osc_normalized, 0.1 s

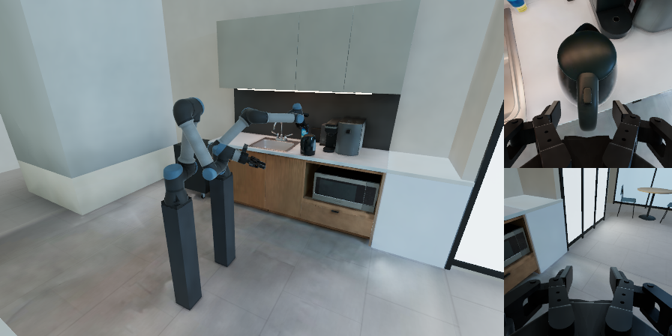R 483 36 251, 84 40 -36, 43 -90 2, 45. L 410 1094 257, 14 50 -86, 96 -29 -1, 62. Camera 1116 -1266 796, -45 82 -36, 88 48 0

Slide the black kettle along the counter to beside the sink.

[0.000, 0.000, 0.000, 0.000, 0.000, 0.000, -0.07, -0.001, -0.003, 0.008, 0.000, 0.000, 0.000, -0.45]
